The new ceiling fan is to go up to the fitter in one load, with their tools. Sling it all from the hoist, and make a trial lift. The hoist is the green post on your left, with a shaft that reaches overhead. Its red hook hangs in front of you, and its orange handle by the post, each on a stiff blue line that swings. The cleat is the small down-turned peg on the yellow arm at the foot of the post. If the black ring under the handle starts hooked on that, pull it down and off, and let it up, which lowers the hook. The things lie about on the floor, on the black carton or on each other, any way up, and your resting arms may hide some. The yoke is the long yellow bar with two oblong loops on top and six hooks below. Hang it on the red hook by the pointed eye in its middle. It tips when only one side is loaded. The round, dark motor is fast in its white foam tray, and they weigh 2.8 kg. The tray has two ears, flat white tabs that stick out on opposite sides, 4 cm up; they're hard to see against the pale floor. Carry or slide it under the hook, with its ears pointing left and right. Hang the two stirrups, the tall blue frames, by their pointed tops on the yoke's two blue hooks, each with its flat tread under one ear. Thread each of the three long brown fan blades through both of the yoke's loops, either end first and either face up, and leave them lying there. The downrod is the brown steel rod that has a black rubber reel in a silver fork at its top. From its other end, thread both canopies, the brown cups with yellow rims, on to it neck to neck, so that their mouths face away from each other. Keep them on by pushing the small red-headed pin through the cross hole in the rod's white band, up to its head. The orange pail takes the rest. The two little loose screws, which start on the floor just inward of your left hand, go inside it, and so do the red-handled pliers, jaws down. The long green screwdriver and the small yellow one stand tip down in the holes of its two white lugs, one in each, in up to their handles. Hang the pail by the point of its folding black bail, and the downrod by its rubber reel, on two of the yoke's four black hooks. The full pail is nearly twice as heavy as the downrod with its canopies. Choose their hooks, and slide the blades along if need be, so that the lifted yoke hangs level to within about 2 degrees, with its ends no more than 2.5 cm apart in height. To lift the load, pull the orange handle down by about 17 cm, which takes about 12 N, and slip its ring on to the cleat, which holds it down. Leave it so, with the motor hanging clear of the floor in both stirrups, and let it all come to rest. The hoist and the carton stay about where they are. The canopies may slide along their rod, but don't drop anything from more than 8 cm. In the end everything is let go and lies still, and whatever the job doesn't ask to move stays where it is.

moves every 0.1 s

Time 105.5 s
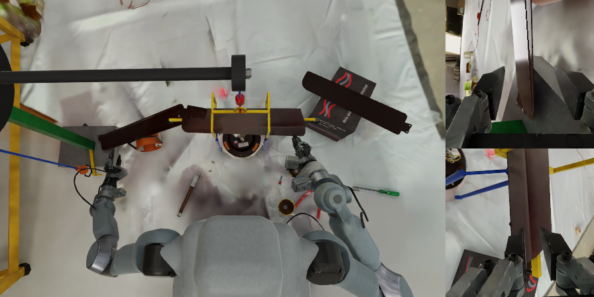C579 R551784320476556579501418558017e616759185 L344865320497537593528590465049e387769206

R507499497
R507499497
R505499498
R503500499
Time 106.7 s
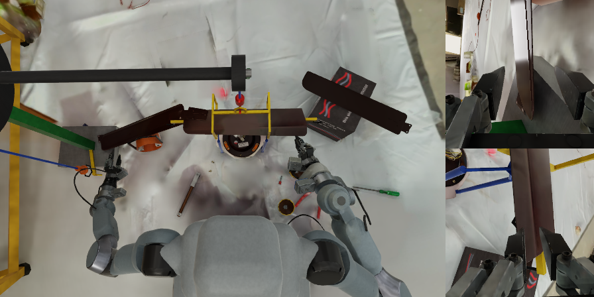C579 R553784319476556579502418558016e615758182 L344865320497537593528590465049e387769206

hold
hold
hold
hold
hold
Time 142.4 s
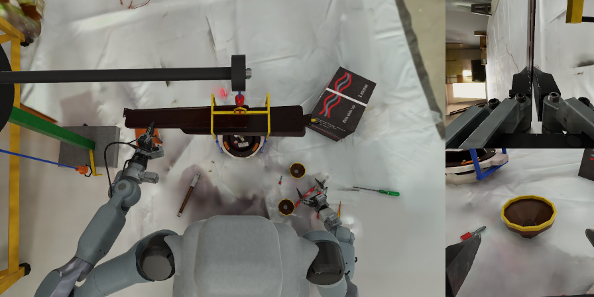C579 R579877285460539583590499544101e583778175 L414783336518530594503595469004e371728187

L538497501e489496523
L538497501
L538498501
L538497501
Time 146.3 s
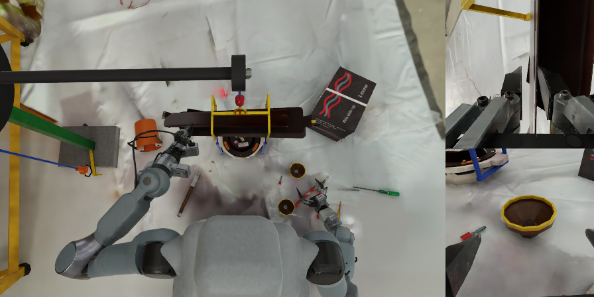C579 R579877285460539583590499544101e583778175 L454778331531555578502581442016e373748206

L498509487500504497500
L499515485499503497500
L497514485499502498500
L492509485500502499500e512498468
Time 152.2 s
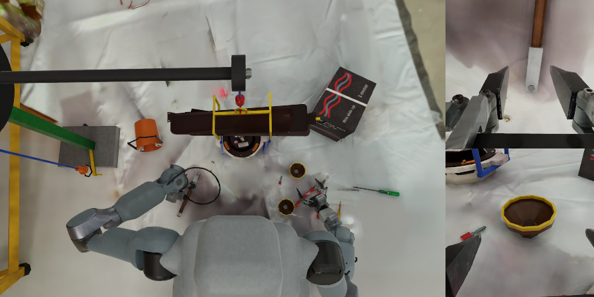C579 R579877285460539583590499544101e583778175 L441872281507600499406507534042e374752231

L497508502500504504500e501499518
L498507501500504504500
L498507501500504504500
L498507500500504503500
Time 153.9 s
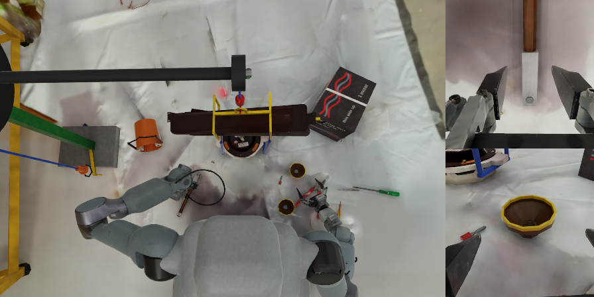C579 R579877285460539583590499544101e583778175 L441881283500600499409500541044e377754241

L498514500e503498516
L498512499e501494518
L497511503
L498512501
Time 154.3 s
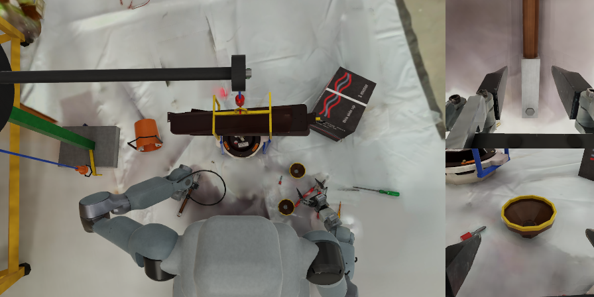C579 R579877285460539583590499544101e583778175 L440886283499600499409500541044e378754246

L499509501
L499506500e501496513
L499506500e501494515
L498507501
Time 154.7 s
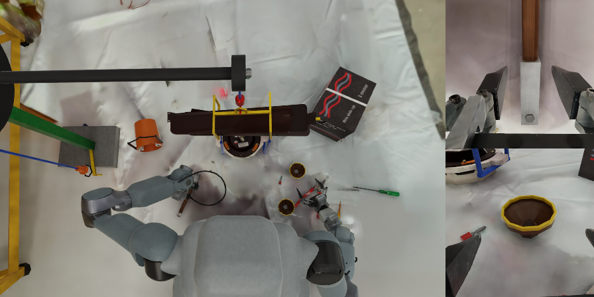C579 R579877285460539583590499544101e583778175 L440889283499600499409500541044e379754249

L499508500
L499507500
L500504500500500500460e502498508
L500502499500500500460e501497507
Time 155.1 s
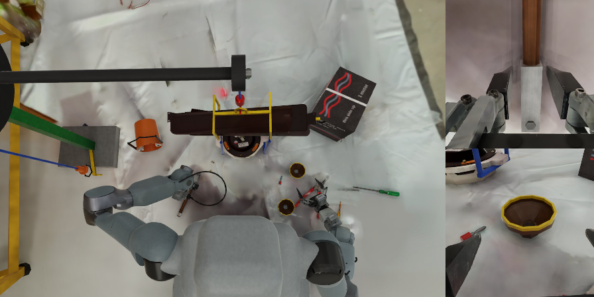C579 R579877285460539583590499544101e583778175 L440891282499600499409500541026e380754251

L499500501500501500468
L500500501501500500481
L500500501501500500481
L500500501500500500481
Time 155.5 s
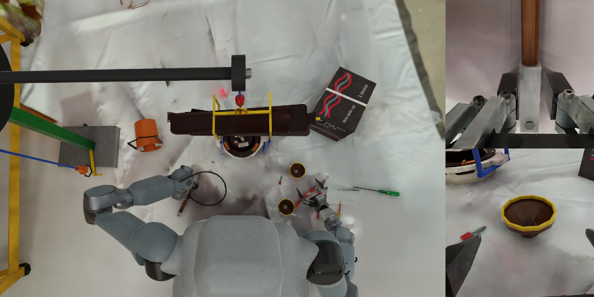C579 R579877285460539583590499544101e583778175 L440891283499600499409500541020e380754252

hold
hold
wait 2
L500489500501499499490
L499478500
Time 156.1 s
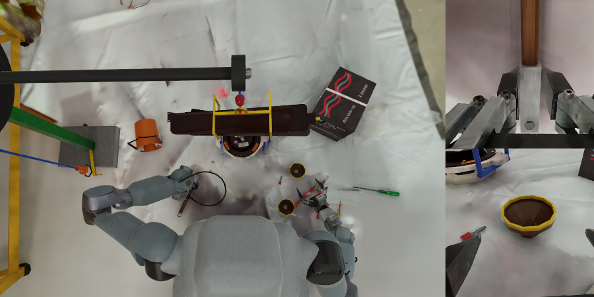C579 R579877285460539583590499544101e583778175 L440890282500600499409500541020e380753251

L496478502502494497490
L497482504504490494490
L492487502505487493490e485478486
L491490498505486492490e486479484
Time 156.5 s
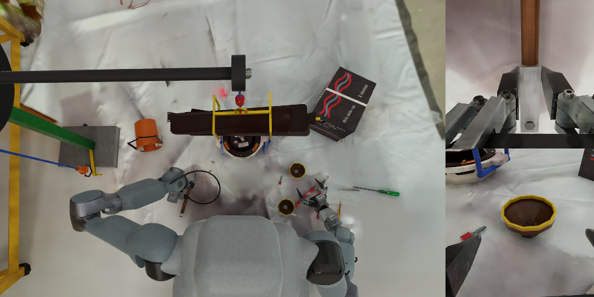C579 R579877285460539583590499544101e583778175 L438882284508600505404507526020e373745246

L490491499505485492490
L490492499506484491490
L491493498506484491490
L489493498505484492490
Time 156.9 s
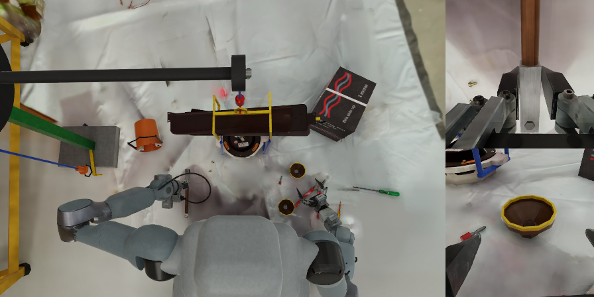C579 R579877285460539583590499544101e583778175 L433879285519597517402518504020e369738238

L490493499505484491490
L489493500506484491490
L487495499506484492490
L487496499505484492490
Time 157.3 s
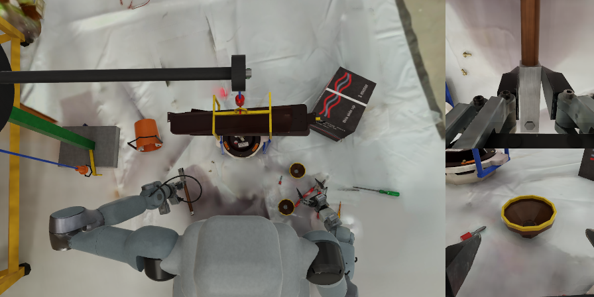C579 R579877285460539583590499544101e583778175 L430876286526592528406531486020e366734233

L487497499505484493490
L486498500506484493490
L486499500506484493490
L485500500506484493490
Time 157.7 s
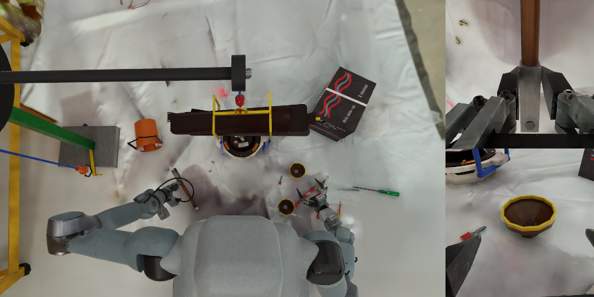C579 R579877285460539583590499544101e583778175 L424875287528585544418545465020e366733230

L485500500506484493490
L485501500506484493490
L486502500506484493490
L487503501506484494490
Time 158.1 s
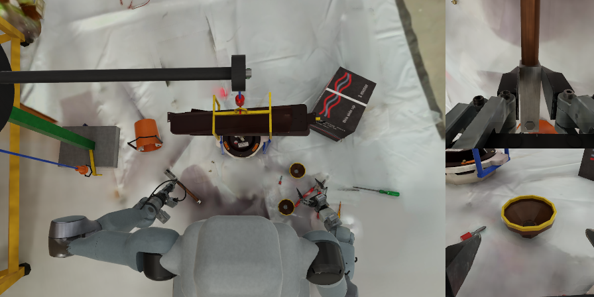C579 R579877285460539583590499544101e583778175 L419875287526579556432556453020e366734228

L486504501506484494490
L486504501507484494490
L485506501507484494490e507518485
L485507501506483494490e508519484
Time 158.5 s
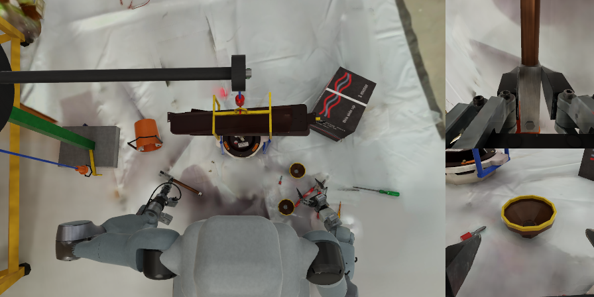C579 R579877285460539583590499544101e583778175 L412877288516570570454568443020e368742223

L484506501506483494490
L484506502507484495490
L484507502507483495490
L484507502507483495490
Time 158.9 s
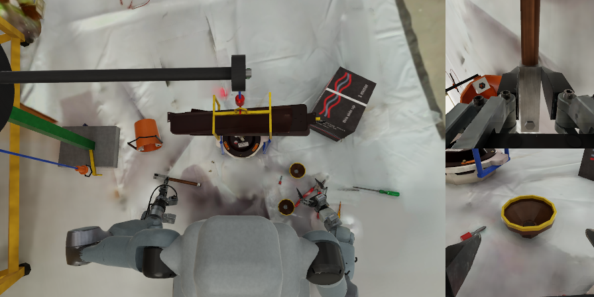C579 R579877285460539583590499544101e583778175 L406880289503562578476577441020e372750218

L484507503507483495490
L483507503506483494490
L484506503507483494490
L483505503507484495490e517520483
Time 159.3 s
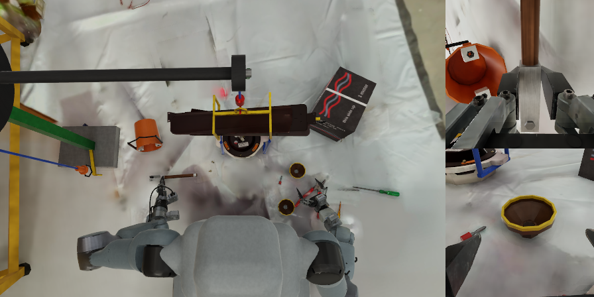C579 R579877285460539583590499544101e583778175 L400883290488555583498583444020e378759213

L486507502506485495490
L485507502505486496490
L491504502503492498490
L495504501502497499490
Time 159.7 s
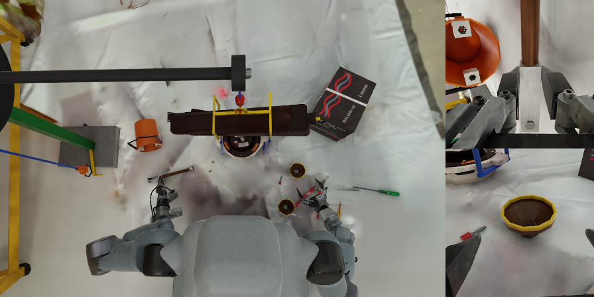C579 R579877285460539583590499544101e583778175 L396886291479552583511586450020e383765209

L496505501502498500490
L496505500501498500490
L498504502
L498505503
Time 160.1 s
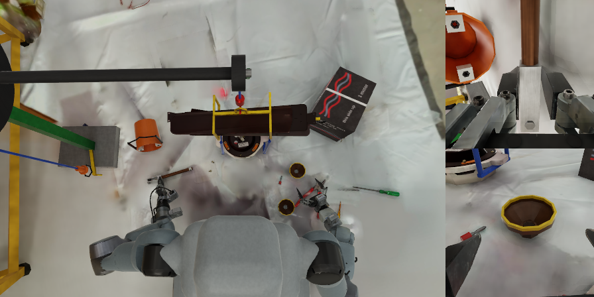C579 R579877285460539583590499544101e583778175 L395889290477551583512586450020e385767209

L499506503
L499503502
L500500502
L501499502
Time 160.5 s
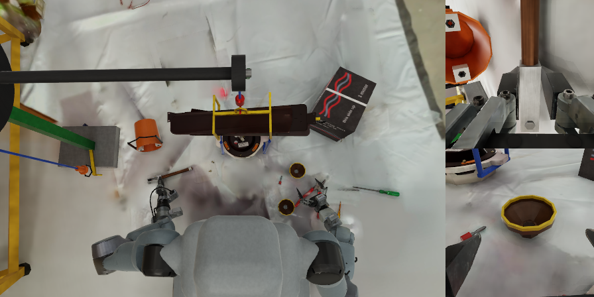C579 R579877285460539583590499544101e583778175 L395890291477551583512586451020e386768209

L501499502
L501499502
L501499502
L501499502
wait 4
L500498500500500500506
L500498500
L499497500500500500514
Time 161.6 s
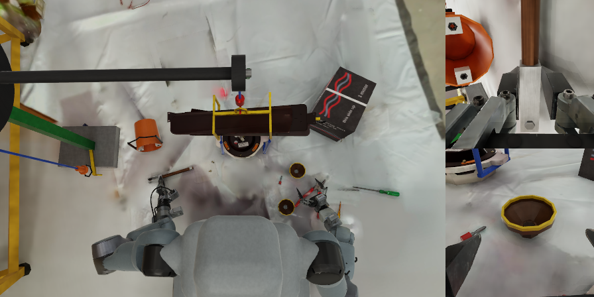C579 R579877285460539583590499544101e583778175 L395890291477551583512586451022e386768209

L498497499500500500510
L500497492500499500508
L503498484
L503499480497500499500
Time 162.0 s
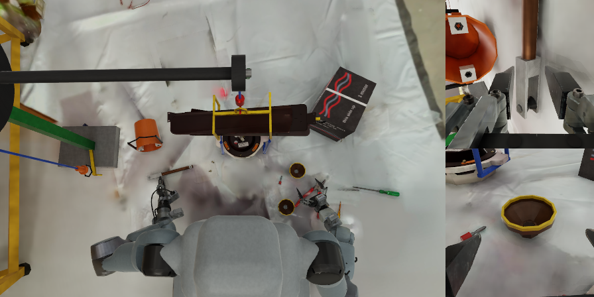C579 R579877285460539583590499544101e583778175 L396888289477550584513587452030e385767208

L502499482495501498500
L499497488491501496500
L499497492488501494500
L498493498486502492505
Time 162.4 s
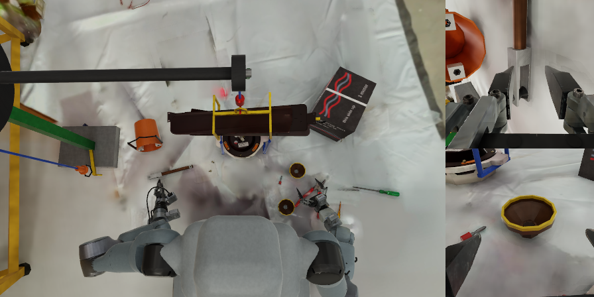C579 R579877285460539583590499544101e583778175 L395887285482563576517578440031e378758209

L499493501485502491505
L498491504485502491505
L500492503485502491500
L498492503485502491500
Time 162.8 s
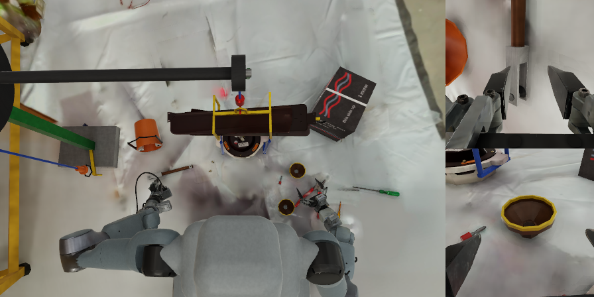C579 R579877285460539583590499544101e583778175 L394885286491578562523562425036e370745215

L498492504485502491500
L496491505485502492500
L495490506485502492500
L494491505485502491505
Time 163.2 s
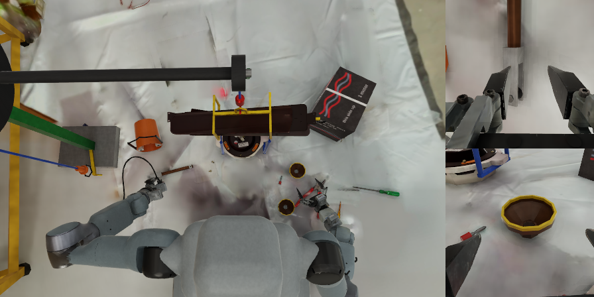C579 R579877285460539583590499544101e583778175 L394882286506592539526536410037e366735221

L493491506485502492505
L491492506485502493505
L491491507486501492500
L490492506486501492500
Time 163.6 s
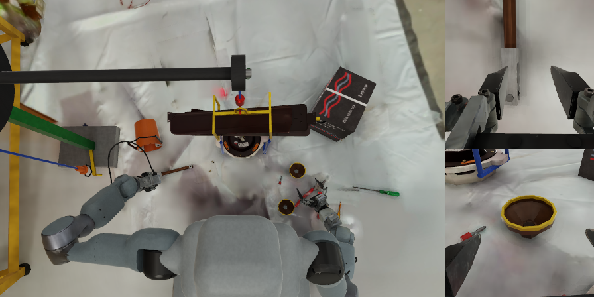C579 R579877285460539583590499544101e583778175 L393879287518597516525511404042e365732224

L490493506485501492500
L494496505492500496500
L494498506
L499501497
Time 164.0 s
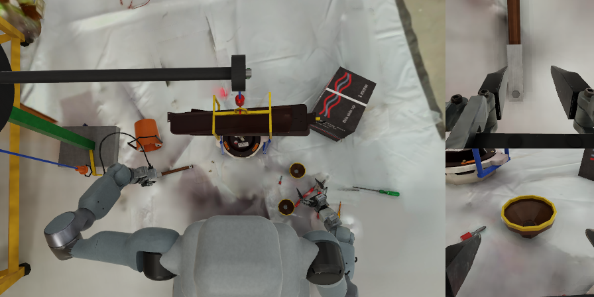C579 R579877285460539583590499544101e583778175 L391877290523597507525501403042e366735227

L499501496
L499501496
L499501496
L499501496
L499501496
L499501497
L499501497
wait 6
L503509506498500506500
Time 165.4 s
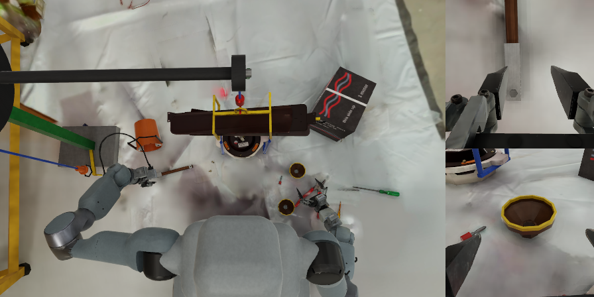C579 R579877285460539583590499544101e583778175 L390878288520598505525500403042e366736227

L505518511496500512500
L513512513498501507500
L509509512499501506500
L502512512498500509500
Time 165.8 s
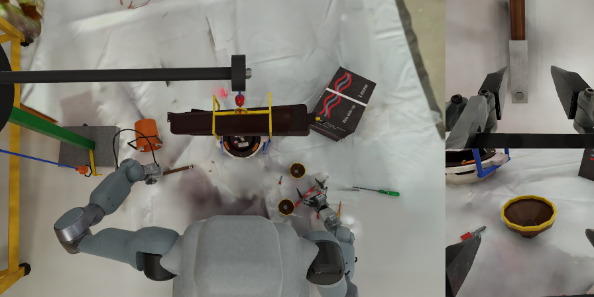C579 R579877285460539583590499544101e583778175 L390883291508600502525500403042e369742230

L510513512498500507500
L506506509499500504500
L501505506
L500507505500500502500
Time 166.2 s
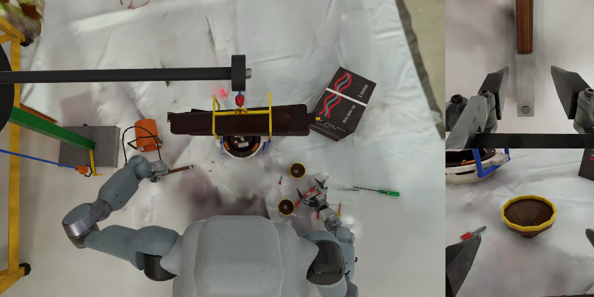C579 R579877285460539583590499544101e583778175 L393887293502600499526499403042e372748234

L502508504
L503505505500501501500
L500505504
L501506504
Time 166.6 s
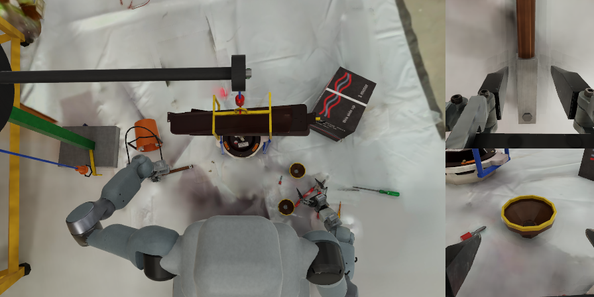C579 R579877285460539583590499544101e583778175 L393890294500600499525499403042e373751235

L501507503
L501505504
L501502504501500500460
L501500504501500500460
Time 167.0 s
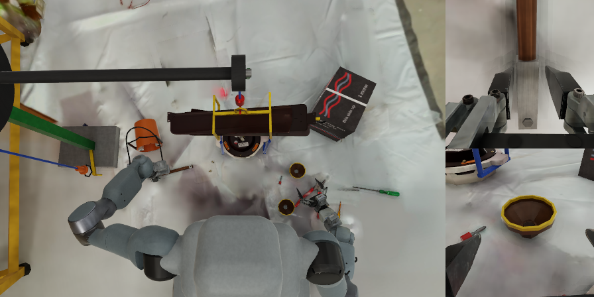C579 R579877285460539583590499544101e583778175 L393892294500600499525499403031e374752235

L502499503501500500469
L502499503501500500481
L502500503501500500480
L502500502500500500480
L502500502
L502499502
L502499502
L501500503
L501500503
L502499503
L502499503
L502500503
L501500503
L502499503
L502499503
L502500503
L501500503
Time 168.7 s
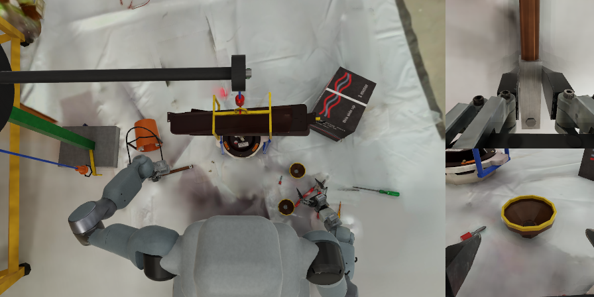C579 R579877285460539583590499544101e583778175 L393892294499600499525499403020e374752235

L502499502508500502490
L502498502515500504490
L505498494516501504490
L506497496516501504490
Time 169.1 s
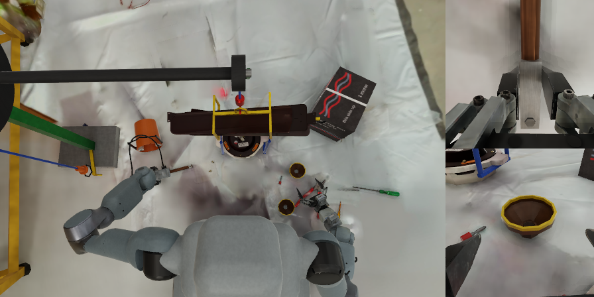C579 R579877285460539583590499544101e583778175 L392891295494598516525517405020e372750229

L506497497516501504490
L506497498517500504490
L505498497517500504490
L504498497517500505490
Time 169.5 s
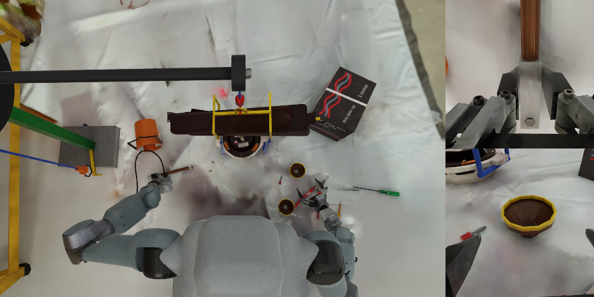C579 R579877285460539583590499544101e583778175 L393890294487589543522545414020e372750220

L505499498517500505490
L506500498516500504490
L503500498516500504490
L501500499517500505490
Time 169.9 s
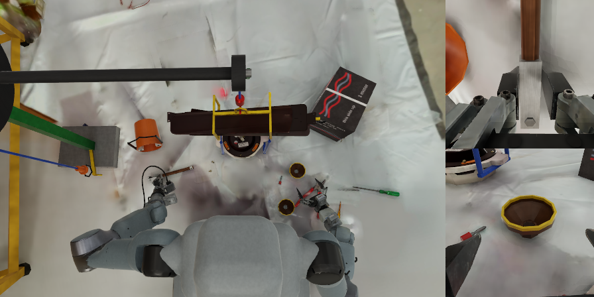C579 R579877285460539583590499544101e583778175 L394890293483577561519564425020e375755214

L500500498517500505490
L500501497517500505490
L499501498517500506490e527528481
L499502498517500506490e531530483
